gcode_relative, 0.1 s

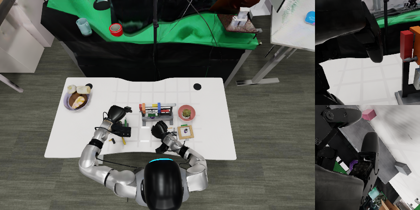R 319 -26 34, 53 -26 -80, 44 90 0, 22, tips -8 72 127, 1 103 125, -44 50 62. L 349 165 187, 8 -26 -96, -70 68 -24, 73, tips -18 -43 127, -21 -129 126, -52 -47 58. Camera 1 3 1077, 42 -2 -91, -8 -100 -2

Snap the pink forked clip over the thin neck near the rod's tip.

T1 G91 G1 X0.2 Y-0.6 Z-0.2 A-0.1 B0.2 C-0.1 S28.5
T2 G91 G1 X0.0 Y0.0 Z0.0 A0.0 B0.0 C0.0 S79.0
